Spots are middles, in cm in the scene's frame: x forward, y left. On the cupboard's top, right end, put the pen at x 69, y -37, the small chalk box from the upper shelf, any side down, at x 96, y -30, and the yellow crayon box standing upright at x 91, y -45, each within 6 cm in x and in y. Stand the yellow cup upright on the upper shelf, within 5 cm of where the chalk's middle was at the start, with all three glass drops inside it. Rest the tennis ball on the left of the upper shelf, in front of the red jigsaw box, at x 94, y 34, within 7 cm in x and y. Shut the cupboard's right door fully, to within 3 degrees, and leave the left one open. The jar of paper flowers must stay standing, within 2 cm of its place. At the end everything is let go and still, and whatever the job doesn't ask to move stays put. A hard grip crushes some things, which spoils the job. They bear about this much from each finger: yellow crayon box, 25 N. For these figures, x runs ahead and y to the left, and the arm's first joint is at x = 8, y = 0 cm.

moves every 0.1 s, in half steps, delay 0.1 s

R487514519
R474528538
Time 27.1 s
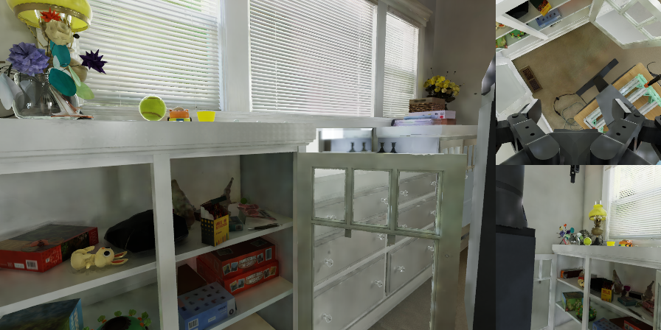C506 R536413388500600501598500519085

R451556577500498500460
R429580611500498500460
R411602638498496500460
R398618657
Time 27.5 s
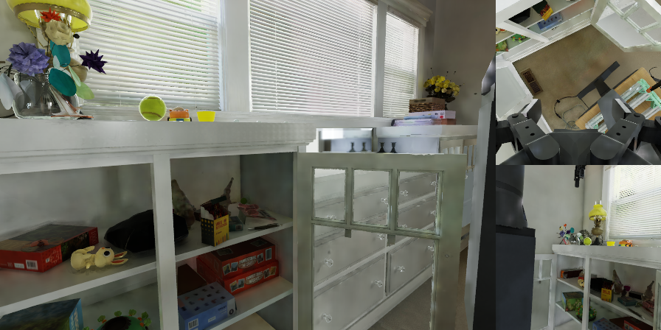C506 R531418396500600501598500519080

R392632665498496500460
R389642669498496500473
R390652667500496500488
R390658665500496498488
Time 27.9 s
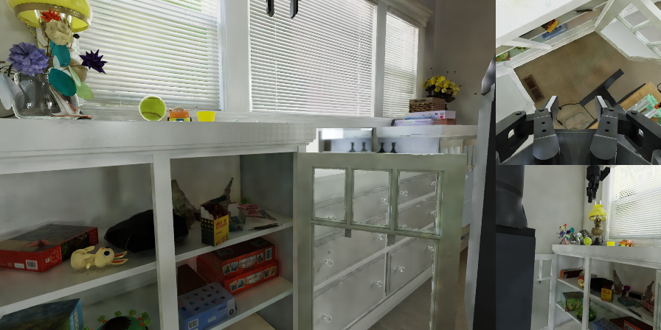C506 R519432416500600500598500520042

R394666659500498498494
R396670657
R403668646
R409662638500498500500
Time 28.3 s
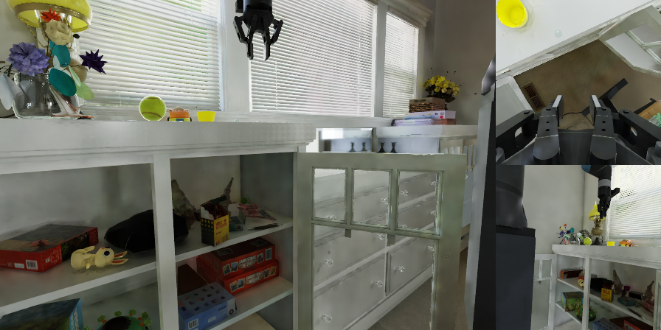C506 R506451436500600500598500521033

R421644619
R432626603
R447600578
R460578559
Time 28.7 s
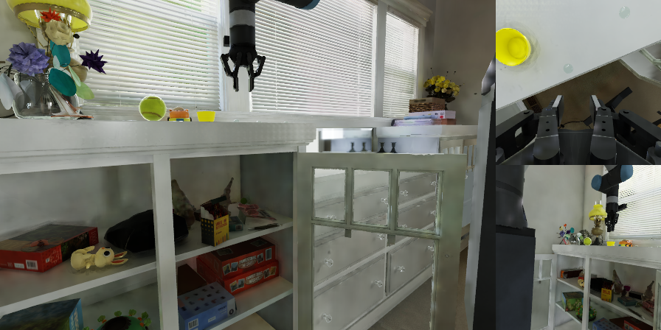C506 R496468451500600501598500522033

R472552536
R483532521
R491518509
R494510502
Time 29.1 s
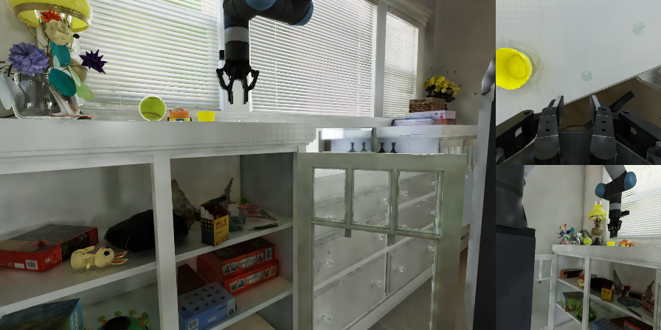C506 R492475457500600501598500522033

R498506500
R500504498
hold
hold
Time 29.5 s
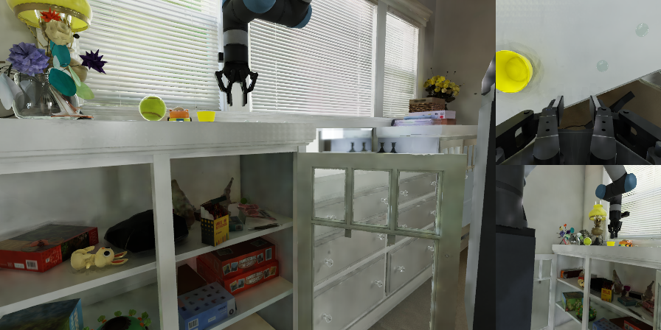C506 R491476458500600500598500522033

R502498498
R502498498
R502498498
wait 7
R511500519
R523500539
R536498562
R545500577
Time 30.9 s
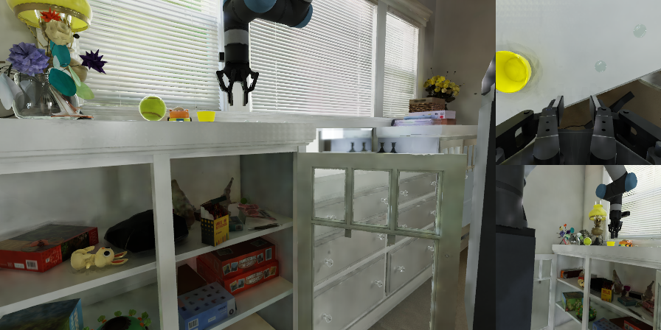C506 R493476459500600500597500522033

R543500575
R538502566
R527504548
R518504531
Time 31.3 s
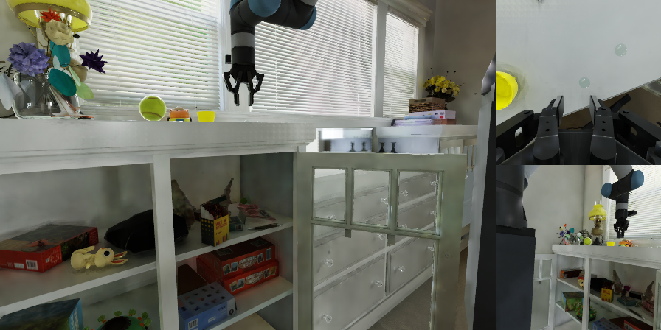C506 R497475467500600501597500522033

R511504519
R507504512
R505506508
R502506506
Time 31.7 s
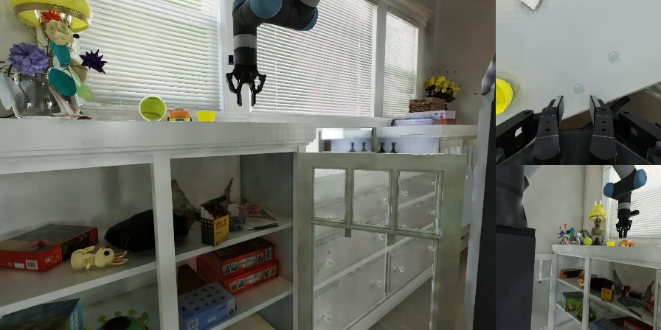C506 R499475469500600501597500522033

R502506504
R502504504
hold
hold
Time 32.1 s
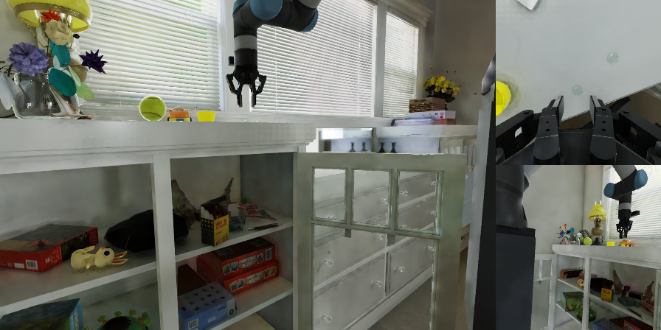C506 R499476470500600500598500522033

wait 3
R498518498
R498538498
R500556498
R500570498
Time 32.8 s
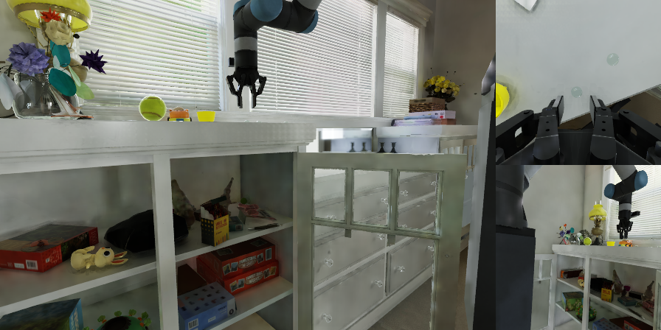C506 R499478470500600500598500522033

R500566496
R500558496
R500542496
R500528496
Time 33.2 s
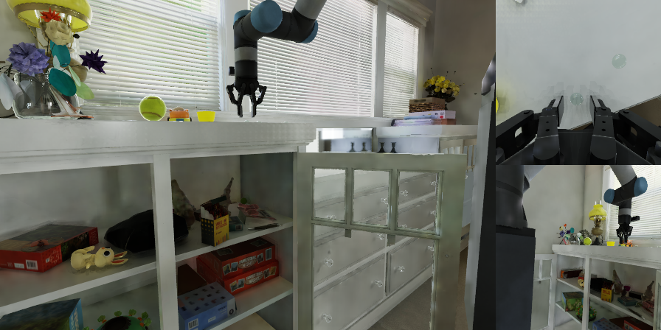C506 R499485470500600501598500522033

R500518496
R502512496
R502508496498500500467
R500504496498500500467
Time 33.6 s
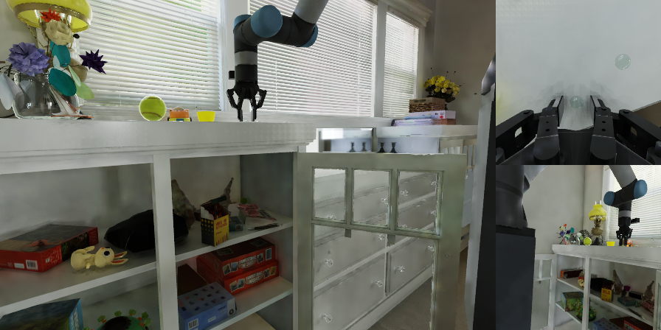C506 R499488470500600500598500522033

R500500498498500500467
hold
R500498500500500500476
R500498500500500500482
